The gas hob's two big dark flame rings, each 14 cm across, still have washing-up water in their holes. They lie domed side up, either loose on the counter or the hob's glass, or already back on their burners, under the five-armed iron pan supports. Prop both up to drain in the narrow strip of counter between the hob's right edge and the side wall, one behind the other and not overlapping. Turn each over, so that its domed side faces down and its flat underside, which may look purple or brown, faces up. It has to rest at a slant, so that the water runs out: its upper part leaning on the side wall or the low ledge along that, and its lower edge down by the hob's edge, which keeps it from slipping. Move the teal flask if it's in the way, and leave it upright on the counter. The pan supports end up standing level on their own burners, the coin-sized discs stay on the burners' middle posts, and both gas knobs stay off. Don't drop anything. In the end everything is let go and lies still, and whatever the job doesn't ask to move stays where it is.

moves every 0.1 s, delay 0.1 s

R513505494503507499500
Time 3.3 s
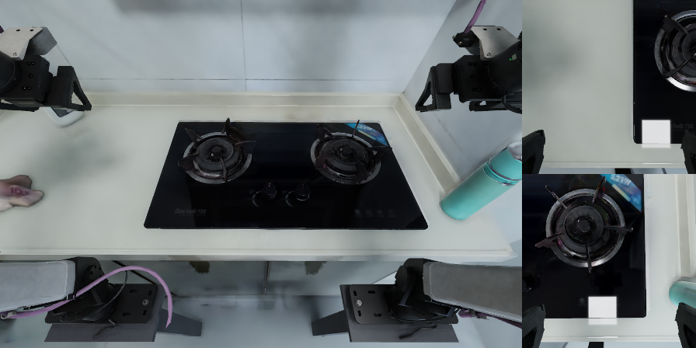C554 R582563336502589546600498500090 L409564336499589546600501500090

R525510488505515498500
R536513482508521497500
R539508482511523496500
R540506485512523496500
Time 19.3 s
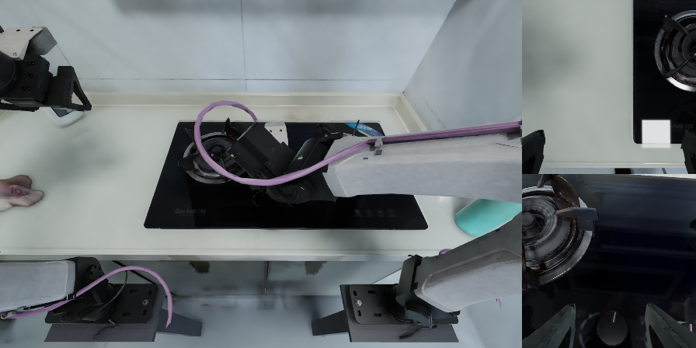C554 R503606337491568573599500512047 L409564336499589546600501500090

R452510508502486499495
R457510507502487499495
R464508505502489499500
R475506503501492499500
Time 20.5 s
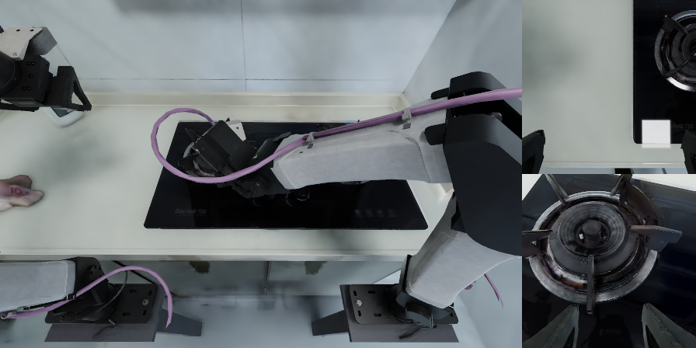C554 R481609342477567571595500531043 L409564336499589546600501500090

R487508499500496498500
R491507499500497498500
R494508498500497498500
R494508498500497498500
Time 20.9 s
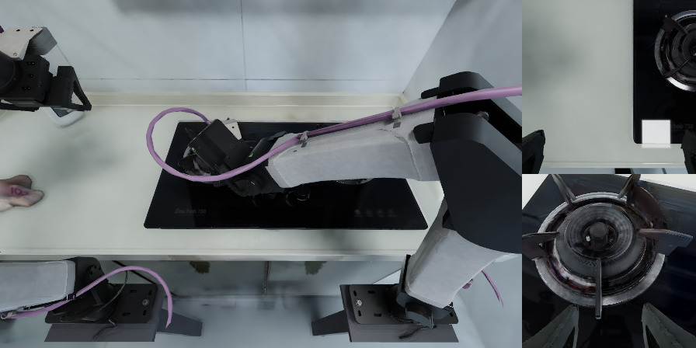C554 R479609343476567571595500532043 L409564336499589546600501500090

R494508498500497498500
R495507498500498498500
R495506498
R496503499
R498500500
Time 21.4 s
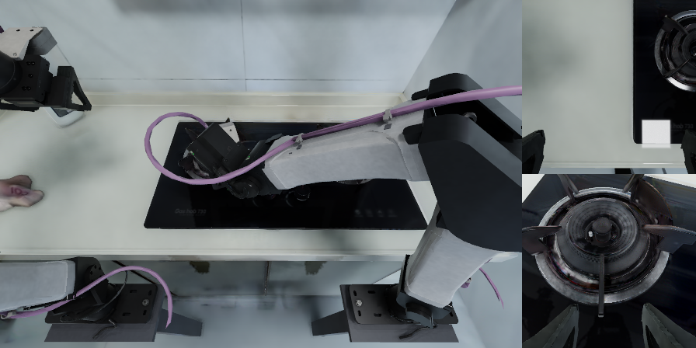C554 R478612342476567570594498534043 L409564336499589546600501500090

hold
hold
hold
R497510502
R494521504
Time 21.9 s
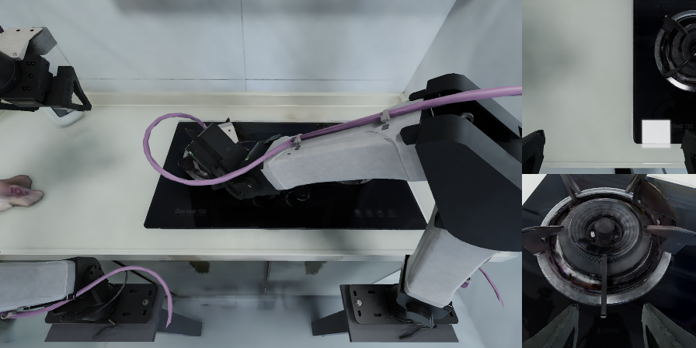C554 R478611342476567570594498534043 L409564336499589546600501500090

R492529508
R492530510
R494518509
R494510511
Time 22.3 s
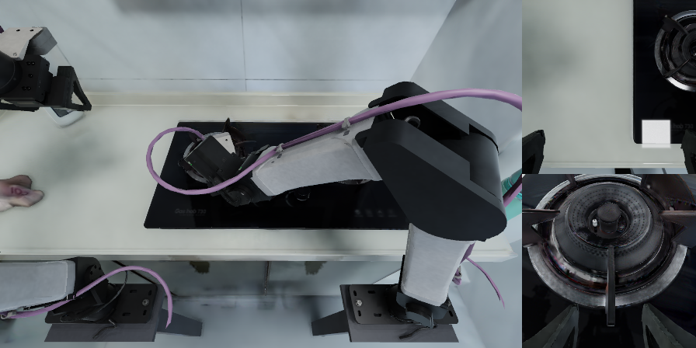C554 R475621343477568569594497535043 L409564336499589546600501500090

R494505513502501503500
R495507515
R499508512
R501508510
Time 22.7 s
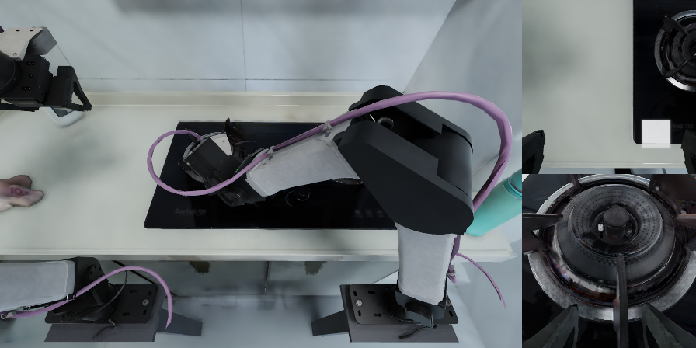C554 R473623346475567570594498535043 L409564336499589546600501500090

R501506509
R499506510
R500508510
R501509509
